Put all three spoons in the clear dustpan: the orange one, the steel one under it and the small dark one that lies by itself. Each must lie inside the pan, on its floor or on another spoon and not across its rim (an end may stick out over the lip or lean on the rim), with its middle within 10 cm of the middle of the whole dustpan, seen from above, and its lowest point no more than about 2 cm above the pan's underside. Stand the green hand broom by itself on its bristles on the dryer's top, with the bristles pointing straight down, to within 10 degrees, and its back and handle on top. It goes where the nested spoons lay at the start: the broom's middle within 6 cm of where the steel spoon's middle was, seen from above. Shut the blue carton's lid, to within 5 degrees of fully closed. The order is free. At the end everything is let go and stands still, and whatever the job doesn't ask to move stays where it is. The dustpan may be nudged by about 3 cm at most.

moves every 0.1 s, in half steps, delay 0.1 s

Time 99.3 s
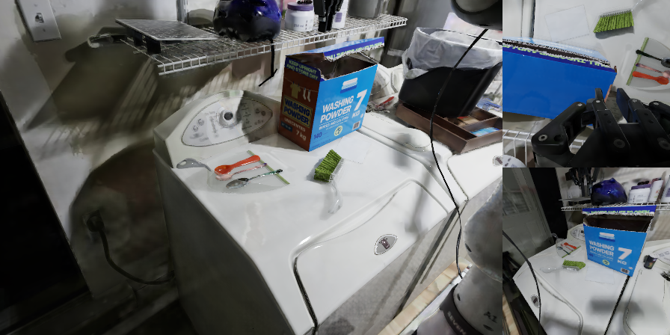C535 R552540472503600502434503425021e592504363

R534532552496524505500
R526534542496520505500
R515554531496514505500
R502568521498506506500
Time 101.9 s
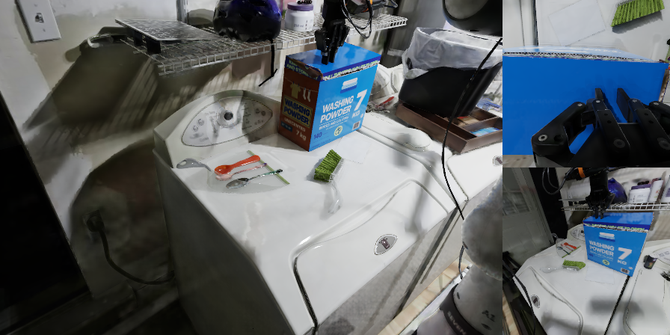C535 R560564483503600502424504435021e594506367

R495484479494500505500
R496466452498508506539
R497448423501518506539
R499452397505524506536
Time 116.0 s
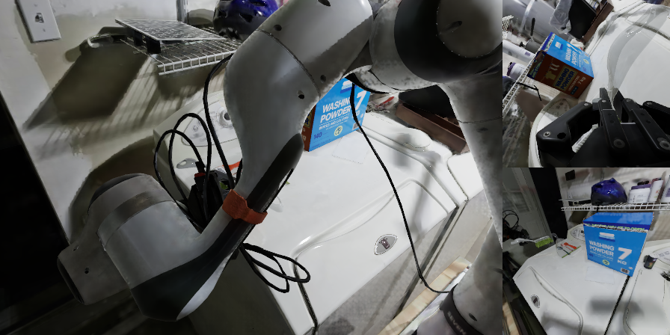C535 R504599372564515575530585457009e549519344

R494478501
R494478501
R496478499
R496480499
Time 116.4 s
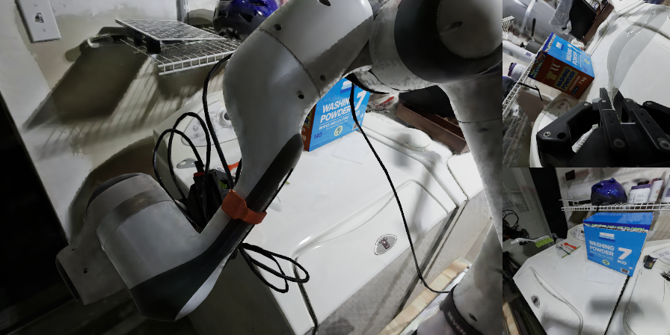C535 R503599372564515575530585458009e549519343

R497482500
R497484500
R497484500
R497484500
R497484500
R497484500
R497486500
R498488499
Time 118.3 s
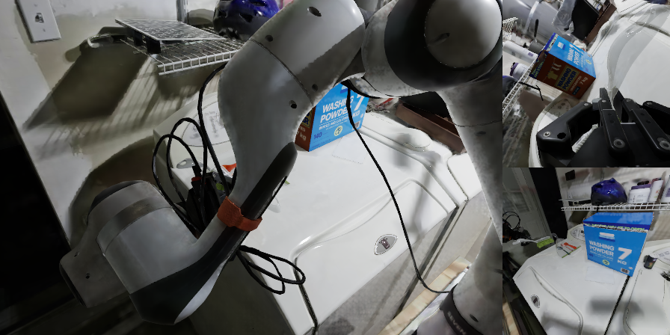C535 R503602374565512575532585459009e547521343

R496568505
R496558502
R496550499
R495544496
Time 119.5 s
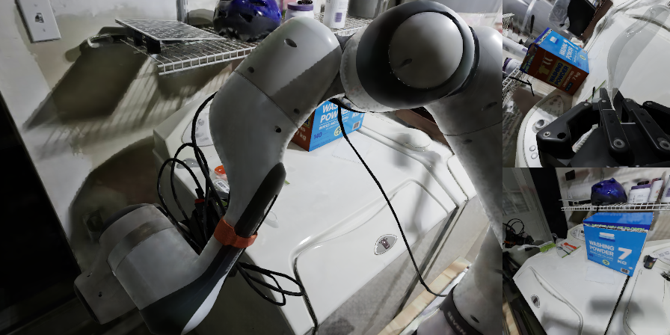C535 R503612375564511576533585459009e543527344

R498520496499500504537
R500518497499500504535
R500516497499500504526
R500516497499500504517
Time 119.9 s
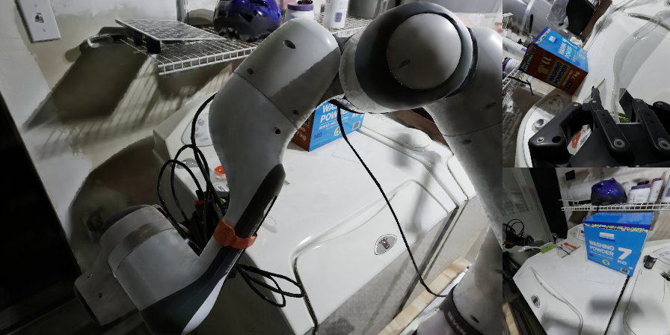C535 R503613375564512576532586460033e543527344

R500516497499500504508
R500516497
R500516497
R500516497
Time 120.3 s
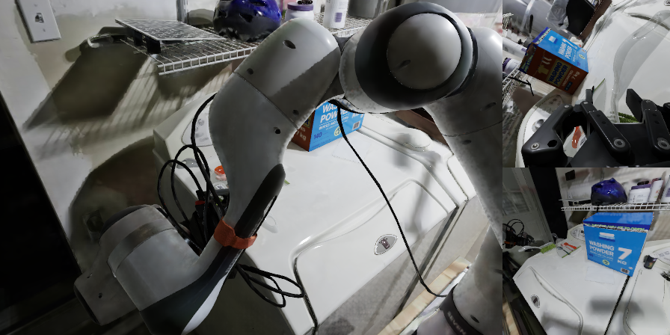C535 R503613375564512576532586460046e543527344

R500514497
R501510498
R501506498
R501504498
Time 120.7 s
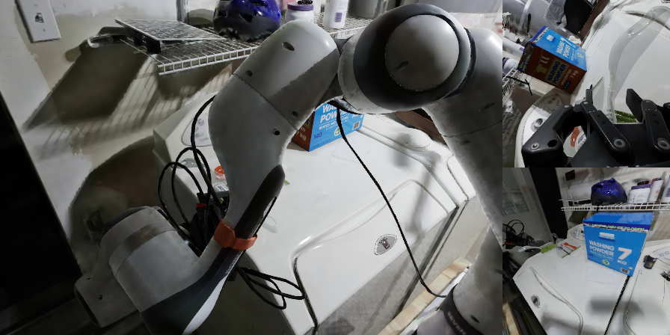C535 R503615375564513576531586460046e542528344

R489500487
R477496473
R456472445498500499539
R438448422500502497539
R441408422499504494537
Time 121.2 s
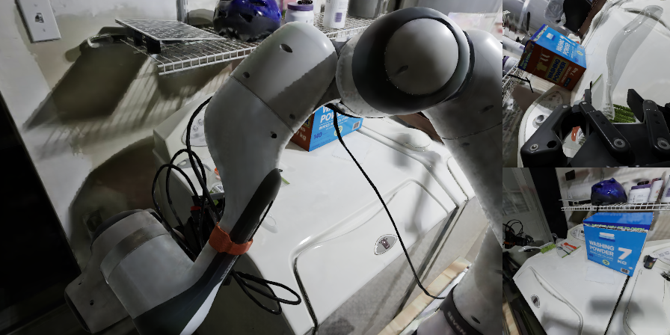C535 R499614372562514577530587460053e541528342

R452380430498504496527
R476406455496506495518
R497438478494508495509
R509468494495508494500
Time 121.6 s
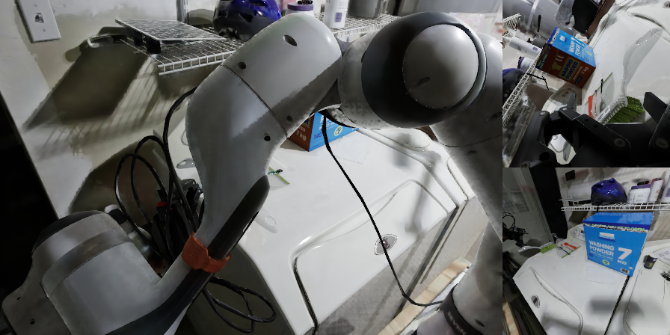C535 R490601362561513578530588462085e539528335

R514484501495508494500
R516490499495506494500
R516490499495506494500
R516490499495506494500
R516490499496506495500
R516490499496506495500
R516490499496506495500
R516490499496506495500
R516490499496506495500
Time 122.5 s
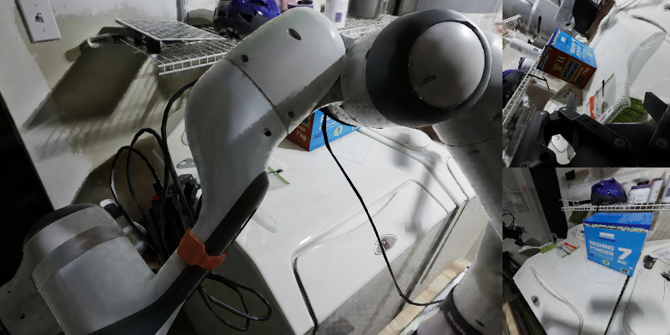C535 R490599362562513577530587461085e540528335

R513492499496504495500
R509492502
R504494501
R504494501
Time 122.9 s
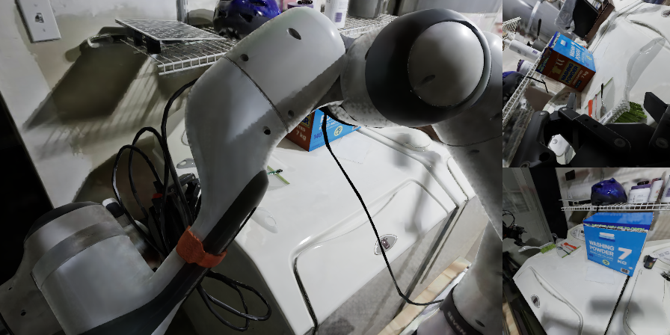C535 R491598362564512576531586460085e540528335

R503494500
R503494500
R503494500
R503494500
R503494500
R503494500
R502496501
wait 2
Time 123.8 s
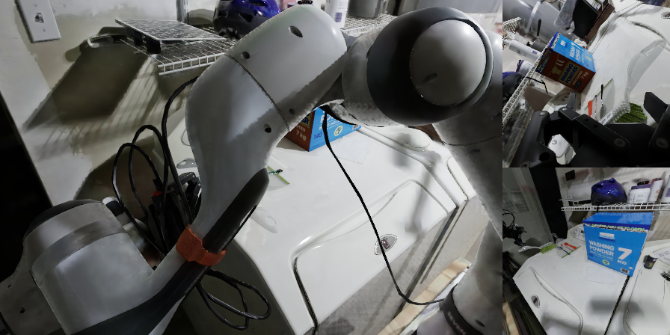C535 R491598362564513576531586459085e540527335

hold
hold
hold
hold
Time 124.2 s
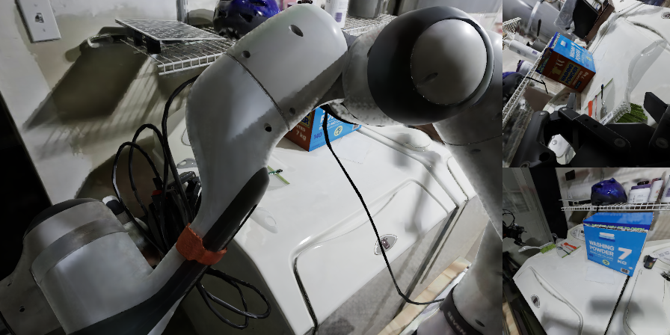C535 R491598362564513576531586459085e540527335

hold
hold
hold
hold
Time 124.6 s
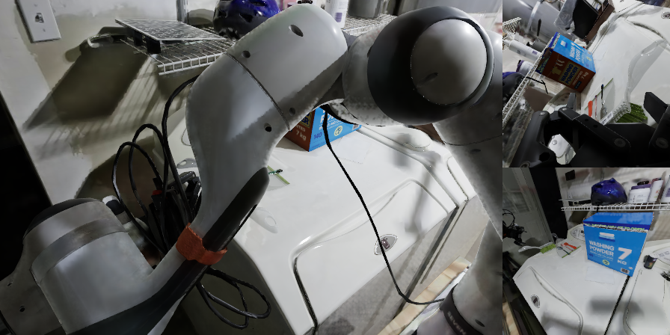C535 R491598362564513576531586459085e540527335

hold
hold
hold
hold
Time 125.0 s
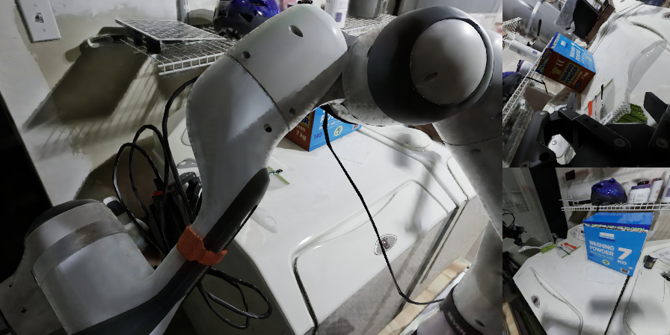C535 R492598362564512576532586459085e540527335

done
